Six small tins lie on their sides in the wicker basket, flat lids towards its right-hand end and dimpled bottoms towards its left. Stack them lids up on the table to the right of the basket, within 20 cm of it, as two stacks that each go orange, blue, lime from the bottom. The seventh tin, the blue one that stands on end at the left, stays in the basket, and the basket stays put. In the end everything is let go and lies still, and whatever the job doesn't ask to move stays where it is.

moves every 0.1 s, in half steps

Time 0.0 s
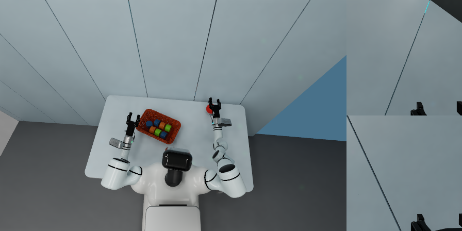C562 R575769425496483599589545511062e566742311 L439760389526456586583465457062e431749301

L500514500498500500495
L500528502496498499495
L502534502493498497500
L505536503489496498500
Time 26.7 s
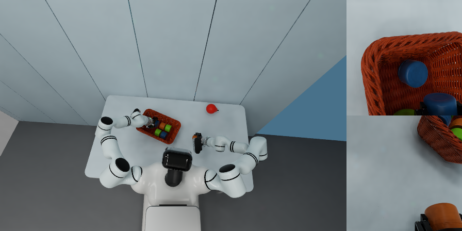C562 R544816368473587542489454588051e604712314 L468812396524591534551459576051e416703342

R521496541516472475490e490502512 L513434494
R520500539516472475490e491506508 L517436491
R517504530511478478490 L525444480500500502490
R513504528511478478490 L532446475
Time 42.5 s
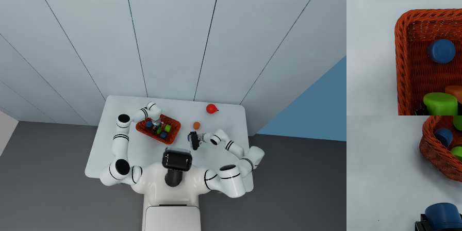C562 R535814368467589532483461590051e600726306 L474811382502600503547496588051e437706347

R532494533518474475490 L519436495506502497490
R529494532518472475490 L517440493506502499490
R525494532517474477490 L532446485506502499490
R527496530515476479490 L543450477506502497490
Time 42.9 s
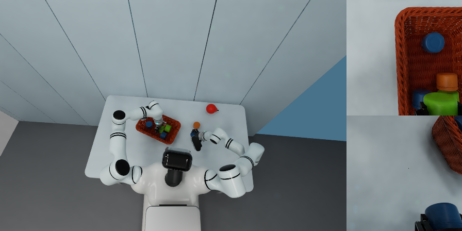C562 R542814374476590537459456580051e600723310 L480800378504600506547493588051e434699348

R518496523512484486490 L536464482
R516496522512486488490 L537474478504502499490
R514496524512484486490 L548480470504500499490
R516496526512482484490 L561480462
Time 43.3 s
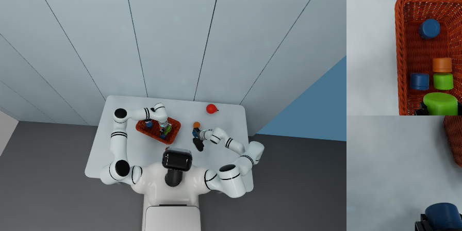C562 R545814378481589541446455571051e601722311 L489794373505599509546490588051e437696349

R517496528512482484490 L561492462504502499490
R516496526512482486490 L564502459e540516500
R514496526514482486490 L564508457504504497490e544522497
R509498517509490491490 L538504472
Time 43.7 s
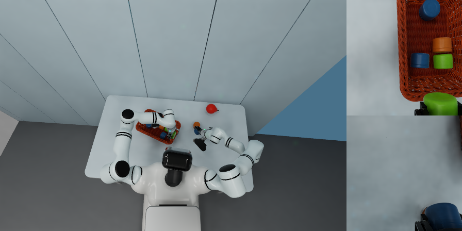C562 R549814382485587546434456561051e600720312 L500794365506599511546487588051e445698349

R509498519508488489490 L536514474
R510498527512480484490 L546526472504500499490
R510498527512482486490 L549528466
R509498531514480484490 L546536470503504495490
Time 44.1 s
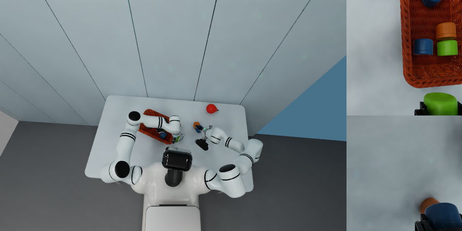C562 R552814386488585551423460549051e600720313 L508799360507599513546486588051e452701347

R510500537517476479490 L545546475505502495490
R502500528510484488490 L531532479
R496502527510484488490 L526534484502504498490
R498502537515476481490 L525544490504502497490
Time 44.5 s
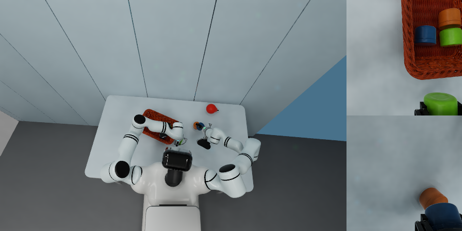C562 R554814392491582557413466535051e598721315 L513807357508598515547483587051e457706345

R494506537517472477490 L524552484503502495490
R487506534517474477490 L518550487503500495490
R485502521510484488490 L511530492
R482504513510484488490 L509526492502502498490
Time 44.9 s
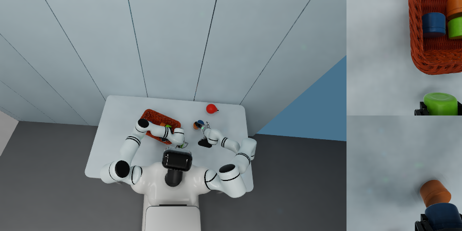C562 R553815398493577564405476518051e595724316 L515815355510598518547480586051e460711343

R484506515514480484490 L508528499504502497490
R485510506510484486490 L507524495
R486508502508484489490 L507520495504500497490
R488506504510484486490 L506520497
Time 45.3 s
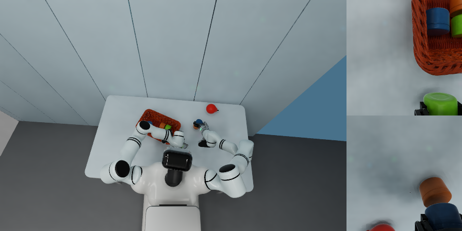C562 R551816400493572569401485505051e593727314 L516820355510597520546477586051e461714341

R492508501508486487490 L506518497501502496490
R490508500507488491490 L506512499
R492508501507488491490 L504512499
R492510499508486489490 L506512497502500498490
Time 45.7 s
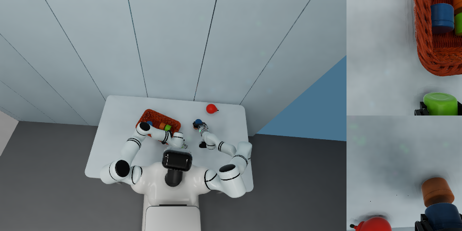C562 R551817401492569572400494495051e591729313 L516823355511597521546476585051e460716340

R492510499508484487490 L504514497
R491508497506488489490 L506512497504502497490
R494504499503494495490 L506506499
R496504499 L506502497e507492503
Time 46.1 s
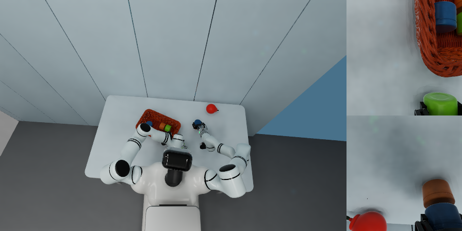C562 R550818401491566574401500488051e590731311 L516825355512597523546474585051e461717340

L504500497e505490503
L504498501
R496500499 L504498501
L504498499
hold
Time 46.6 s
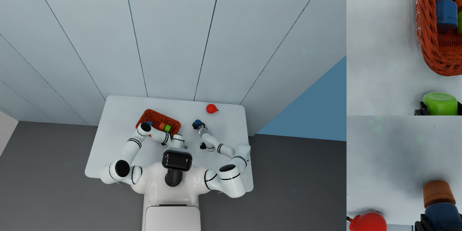C562 R550819400491566574401500488051e590731311 L516824354513597523546474585051e461717340

hold
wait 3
R498504502 L502510500502500498490
R496508503 L502518502506500497490
R500508502 L500520498
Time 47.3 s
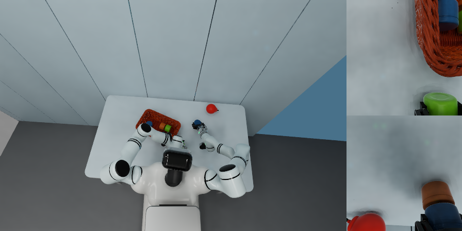C562 R549819401491566574401500488051e590732311 L517826355514596525546471584051e461718339

R500504502 L501516496
R502502502500500500514 L500512498
R502502502500500500512 L500510498
R502500502500500500511 L500508498
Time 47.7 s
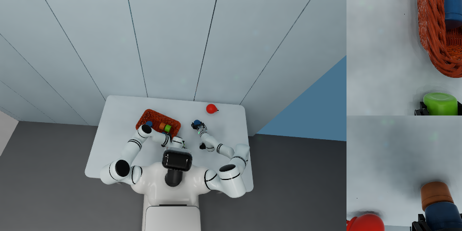C562 R549820401490566574401500488060e590732311 L517828355514596525546471584051e461719338

R504498499 L500506498
R503480495 L500504498500500500514e507492503
R503466493 L500502498500500500512e509490503
R507446493 L502498500500500500510
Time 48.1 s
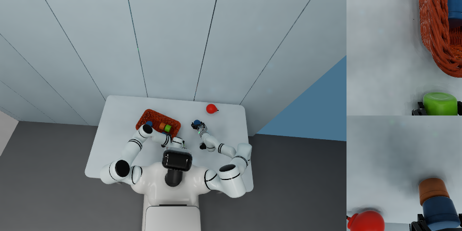C562 R548815399490567574401499488061e592729312 L517829354514596525546471584060e462718339

R507430491 L500496500
R507448495
R509470491495512509500 L493484497
R507480481487524518500 L491468493
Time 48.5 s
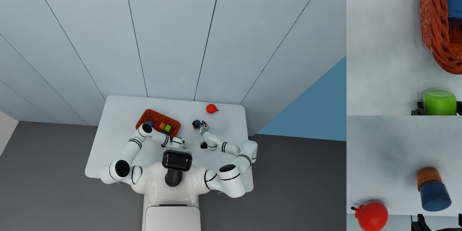C562 R549807397491568573400494494061e597724313 L517827353515596524546472584061e462716340

R502482473485526523500 L491446497
R502486473485524521500 L490432504
R505494479490516514500 L491448506
R505496479490516514500 L486448512
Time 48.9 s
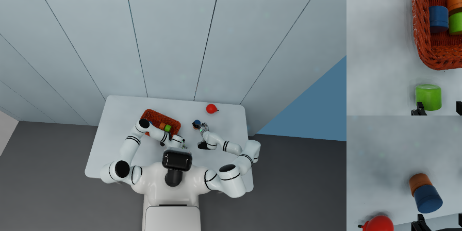C562 R549804392492573567402481510061e599722312 L516816352515596525546471584061e459710343

R504496473487522518500 L482438515
R500498478490516516500 L485450519
R500500478490516514500 L472460529504498501500
R502500473486520516500 L461458535
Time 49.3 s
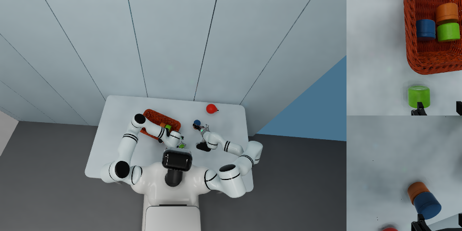C562 R549804387492578562408471524061e600722311 L513806356515596525546470584061e454703347

R498498478488518516500 L460462539
R500498474489520518500 L454472542
R499500468485524521500 L446480545
R498500476490514514500 L463488534
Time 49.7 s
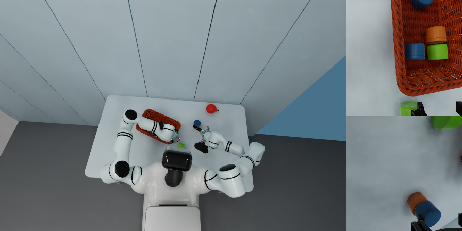C562 R548803382490582557417462540061e602722309 L504800364514595527546470583061e445697349

R498500478490516514500 L468492529500496498500
R497500470485524521500 L465494532
R494502464483526523500 L454496542502496500500
R494502464483528523500 L458500539
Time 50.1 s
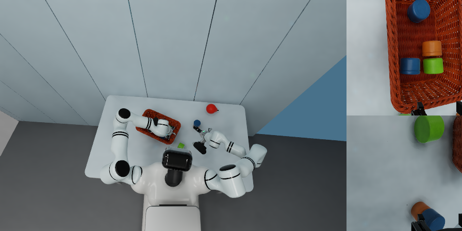C562 R546803376486585551431455557061e603722307 L497799371515595527546469584061e438695349

R492502463484528525500 L463502532
R490502463484526525500 L464502530
R490504461482526525500 L470504527500496500500
R488504465482526525500 L472504525
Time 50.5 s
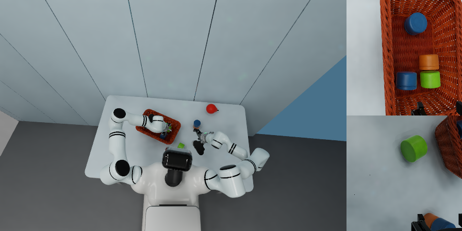C562 R544803369480588544452452574061e604724302 L491800377515595528545469584061e433695348

R488504465483526523500 L477504518
R486502466483528523500 L479504518500496498500
R482504464484528525500 L484504515
R482504464482526525500 L484504513
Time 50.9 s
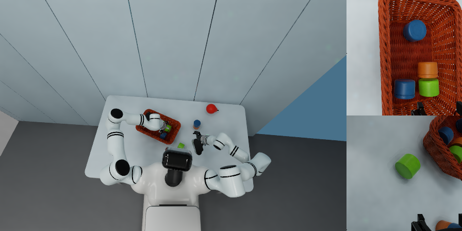C562 R541804363473588538477456586061e605726297 L487800380515595528544468584061e430695348

R480504465482526525500 L487504510502498500500
R481504469484528525500 L485504510
R479506467484526527500 L493502505
R479504467484526527500 L496500503
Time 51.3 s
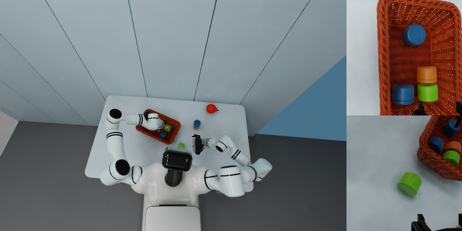C562 R537804357463587534501464593061e605728291 L485801382515594529543467584061e429695348

R481504471482528525500
R479504473484528525500
R485504484490516516500
R489504483488516516500e501502482
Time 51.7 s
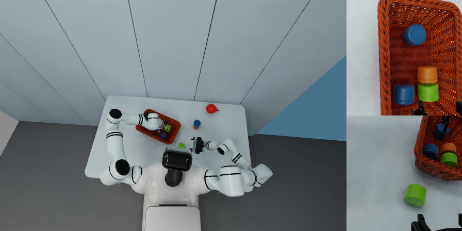C562 R534805352456584532521475595061e605730285 L485801382515595529543467584061e429695348

R488502488487520518500
R494504489490518514500
R494504491490516514500
R492502489489520518500
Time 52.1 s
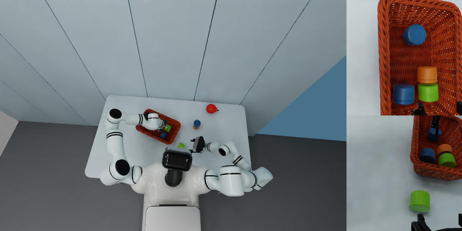C562 R532805350450581531535485593061e604731281 L485801382515595529543467584061e429694348

R495502493490518516500
R492502489488518516500
R491502491487522518500
R493502493488518516500
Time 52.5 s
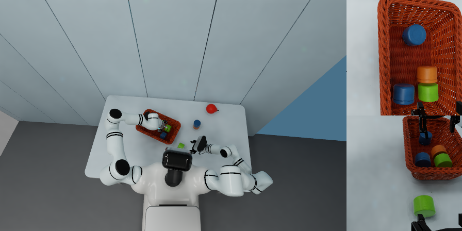C562 R530805348445577532548498588061e603732277 L485801382515595529543467584061e429694348

R497502496495510509500
hold
hold
hold
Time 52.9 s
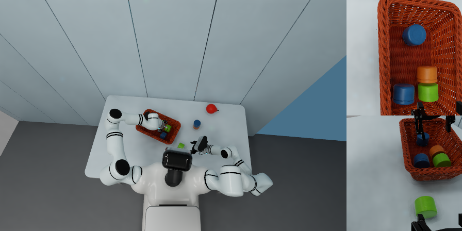C562 R530805348444576533550500586061e602733276 L485801382515595529543467584061e429695348

hold
R483520511500498500500 L492526513
R467542520500496500500 L482550527
R457544523 L480560526
R452544528 L485560523
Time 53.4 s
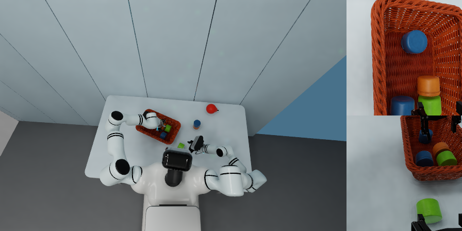C562 R525813351444577532549500587061e598737280 L482809388515594530543467584061e429700347

R450548528 L487560522
R459536521 L490548514
R468532515 L500544510
R474536514 L504546514
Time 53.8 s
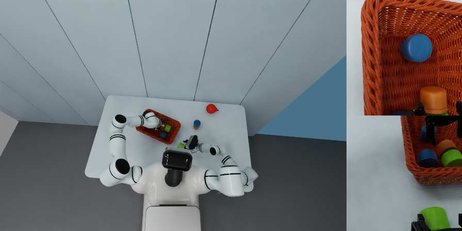C562 R518822355444577532549499587061e591741285 L480819393515594530543467584061e432707346

R481538507 L506546513
R485532506 L510540511
R492526503 L513530504
R496522501 L510526498
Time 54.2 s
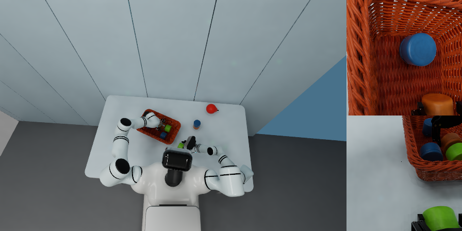C562 R516828356444576532549500587061e588743287 L480825396515594529543467584061e437713344

R498516498 L508518497
R498510498 L506512497
R496502501500498500460 L506506497500500500460
R498502500500498500460 L504504497500500500460
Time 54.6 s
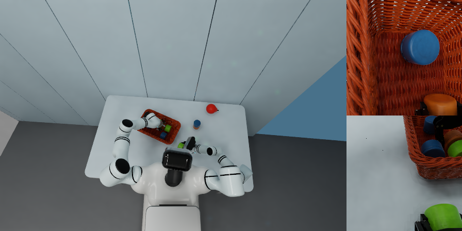C562 R515830356444576532548500587051e587743288 L481827396515594529542467584050e438715343

R500500500500500500460 L504502497500502500460
R500500500498500500460 L503502495498502500460
R500482500500500500460 L500486490498500498460
R500466500 L495472483
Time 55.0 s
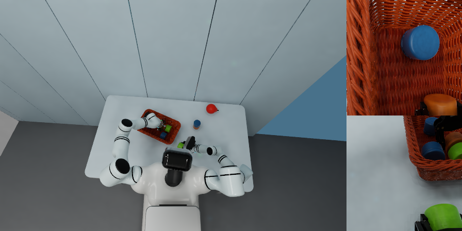C562 R515827356443576531549500587051e588743288 L482826394516594529542467585050e437713344

R502436502 L481442481
R504416499 L472420476
R504444501 L478444491
R506484497 L481480505e484492499
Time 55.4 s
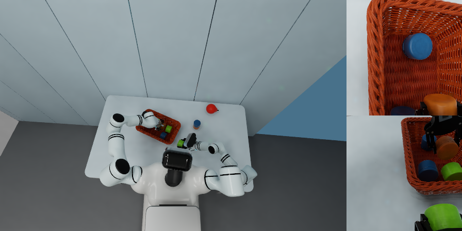C562 R515815357443576532549500587051e591741286 L480815391516594529542467584050e429704346

R507504495 L492498501e493508497
L495502497
L497502496
hold
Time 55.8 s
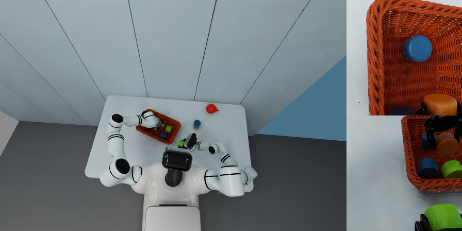C562 R515816356444576532549500587051e591741286 L479814391516594529542467584050e428705346

hold
hold
hold
hold
R511490508506488489490
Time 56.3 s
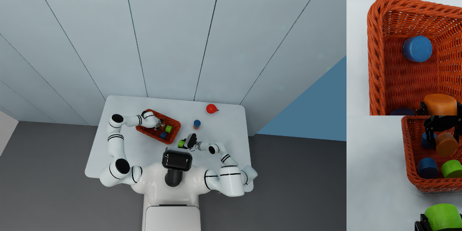C562 R516816356444577531547499588051e592741287 L479814391515595529543467584050e428705346

R525482514513478480490
R532476525518472475490
R536480525518472475490
R537480527518472475490
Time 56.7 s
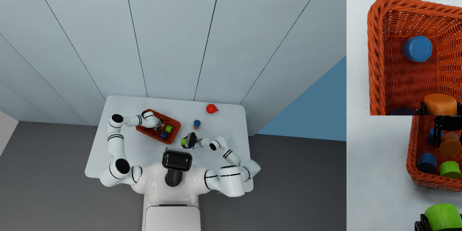C562 R522812360452582530529482594051e596736293 L479814391515595529543467584050e428705346

R537482527518472475490
R535484529518472475490
R535486529518472475490
R535486529518472475490
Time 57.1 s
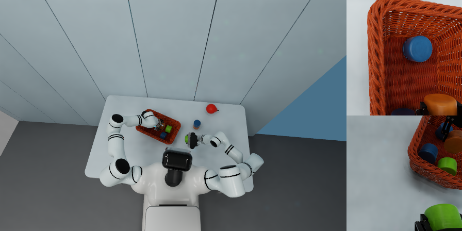C562 R529809364460586532505468594051e599731299 L479814391515595529543467584050e428705346

R535486531518474475490
R535486531518474475490 L503476495
R535488531518472475490 L509450492
R536488533518472475490 L515436494502502502490
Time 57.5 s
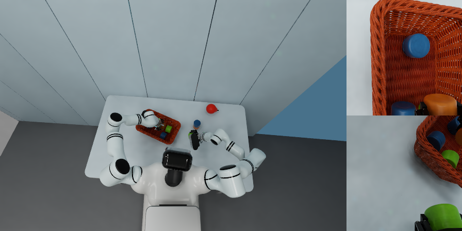C562 R536807369469588535480458588051e601726304 L480809389515595528543468585050e428701346

R534488535518474475490 L517438489
R530490534516476475490 L527442477
R527490530515476477490 L534446472
R520492525512482484490 L529462479500504500490
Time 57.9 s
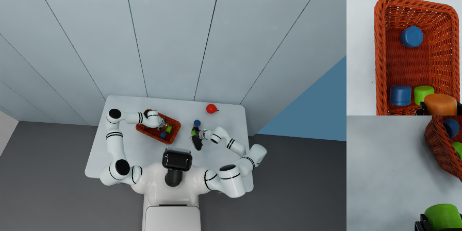C562 R542806374477589540458454578051e602723308 L486798384515595528543468584050e429694348

R520494525512486486490 L534472474
R518494523512484486490 L540478461
R520494525512482484490 L557476450
R513496520509490491490 L534486472
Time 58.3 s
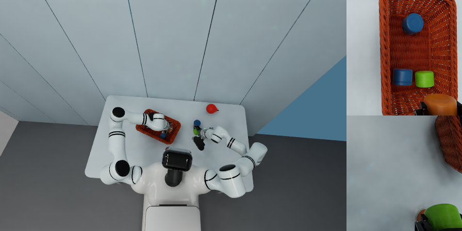C562 R546805378481588544446453570051e602721309 L494794376515595528543468584050e434692349

R511496520509490491490 L534498472
R514496522510486486490 L540504461
R519494527512482484490 L558506446
R509494521509488491490 L535504468
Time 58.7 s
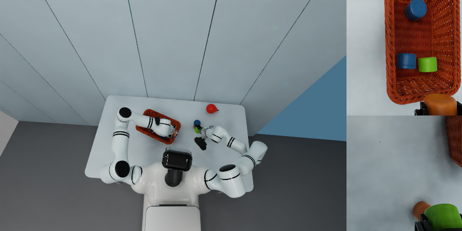C562 R548805382484587548435455561051e602719311 L502795369515595528543468584050e442694349

R512496524508488489490 L533514468
R515498528512482484490 L539524463500502502490
R515496530512484484490 L542526459e543536493
R514496534513482482490 L535536466e537542490
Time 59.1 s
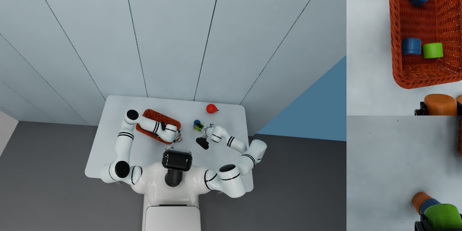C562 R551805386488585552424459550051e602718312 L509799362515595528544468584050e449698348

R513496542517476479490 L535548466
R507496529512484488490 L522534474
R500498528510484486490 L519532481
R500502536515476479490 L518544487
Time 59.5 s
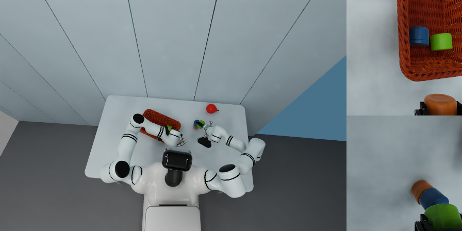C562 R554805392491581558413465535051e601718314 L513807359514595528544468584050e455705346

R496504541519472477490 L521554478498502500490
R489506534517474477490 L517550481
R489502522510484486490 L512530488
R484502517510484488490 L509526491498502498490
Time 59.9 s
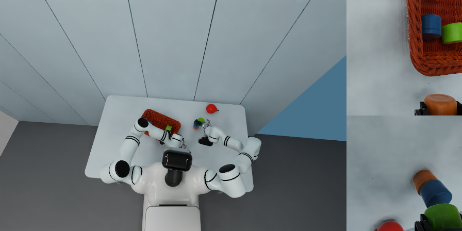C562 R553806398493576564405475518051e598720315 L515815356514595527545470584050e458711343

R484504517514480484490 L508528497
R485506510510484486490 L505524495
R489508506508484487490e490506504 L507520495
R491506506510484486490 L506520497
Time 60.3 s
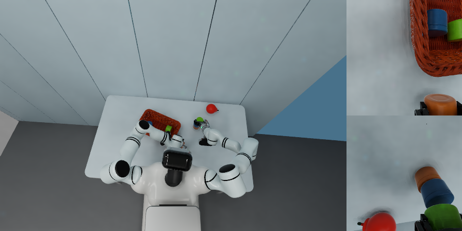C562 R551807400493572569401485505051e596722315 L515820356514595527545470584050e459713342

R489502508510486488490 L504518497
R488504504507488491490 L506514497
R494508501506488489490 L506512499498502498490
R494508503508486489490 L506512497
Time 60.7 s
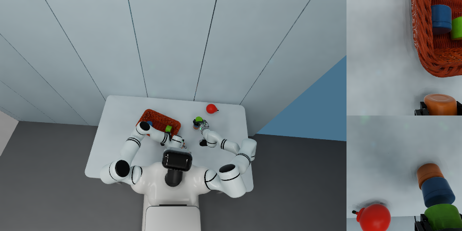C562 R550808401492569572400493495051e595724315 L516822356514595526546470584050e460715341

R492510501508484487490 L502514498
R494508499508486489490 L504512497
R496504499505494495490 L504506499
R498504498 L506502499e508494501
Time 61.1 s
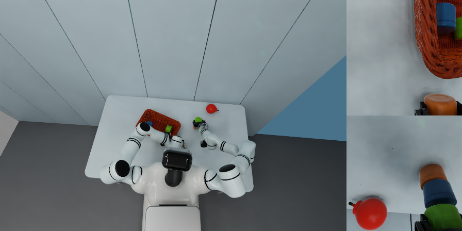C562 R549809401491566575401500488051e595726313 L516824355514596526546471584050e460716340

L504500499e506492501
L504498499
hold
L504500501
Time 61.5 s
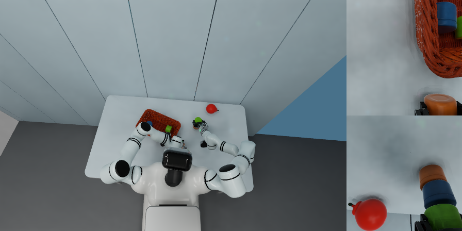C562 R549809401491566575401500488051e595726313 L516824355514596526546471584050e460715341

hold
hold
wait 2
R498504502 L500508500500502502490
R499510504 L500518500
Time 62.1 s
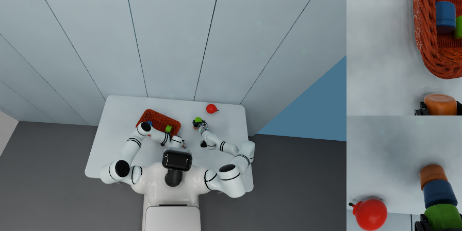C562 R549810401491566575401500488051e594726313 L516825356514596526546470583050e461716340

R496510503 L501518496
R496508501 L501516496
R496504501498498500514 L502512498
R498504498498500500512 L500508498
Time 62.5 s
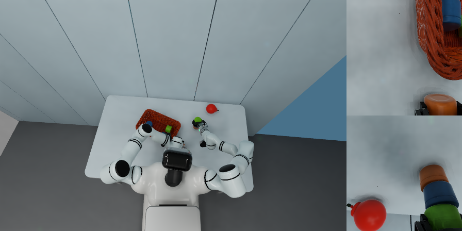C562 R549810402491566575401500488055e594727314 L516828355514596526547471583050e462717339

R499502496498500500510 L502506498
R501498496 L500506500
R501482494 L500504500500500500514
R503468491 L500502498500500500512e505492503
